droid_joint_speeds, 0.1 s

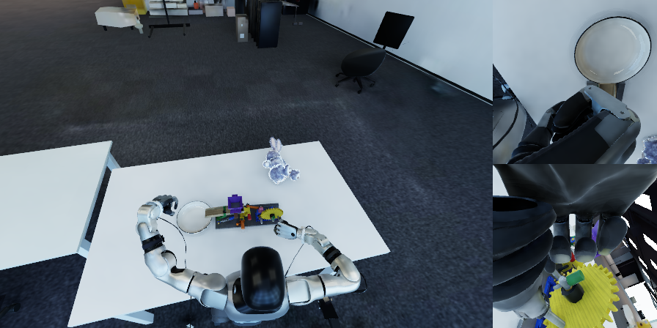R joints -20 -87 33 -20 -85 -18 -33, 289 -144 89, 70 6 -71, 6 -100 -2, 28, tips 6 -76 135, 6 -117 133, 13 -77 86, 27 -80 86, 39 -82 70. L joints -57 82 -19 43 -1 -28 -73, 307 321 229, -9 -33 -94, 100 -5 -7, 15, tips 9 78 132, 5 106 131, 10 78 86, 25 81 82, 38 84 71. Camera -129 50 1011, 66 -4 -75, -4 -100 2

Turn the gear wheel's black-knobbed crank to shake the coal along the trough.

[0.00, 0.00, 0.00, -0.01, 0.00, 0.00, 0.01, 0.70, 0.000, 0.000, 0.000, 0.000, 0.000, 0.000, 0.000, 0.000, 0.000, 0.000, 0.000, 0.000, 0.000, 0.000, 0.000, 0.00, 0.00, 0.00, 0.00, 0.00, 0.00, 0.00, 0.78, 0.000, 0.000, 0.000, 0.000, 0.000, 0.000, 0.000, 0.000, 0.000, 0.000, 0.000, 0.000, 0.000, 0.000, 0.000]
